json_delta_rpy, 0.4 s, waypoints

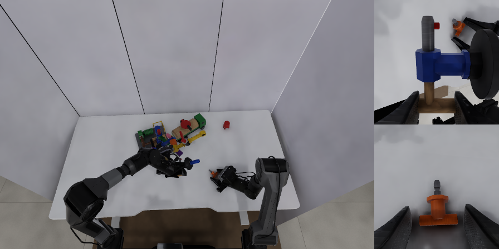R 294 -163 15, 51 67 -54, 79 -61 -2, 51. L 239 12 170, 0 -53 -85, 2 -85 53, 34. Camera -105 -28 1071, 56 1 -83, 2 -100 -1

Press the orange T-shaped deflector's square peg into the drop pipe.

{"right": {"position": {"x": 0.9, "y": 0.3, "z": 0.3}, "rotation": {"roll": 0.0, "pitch": -0.2, "yaw": 0.0}, "grip": 0.32}, "left": {"position": {"x": 0.0, "y": 0.0, "z": 0.1}, "rotation": {"roll": 0.0, "pitch": 0.0, "yaw": 0.1}, "grip": 0.00}}
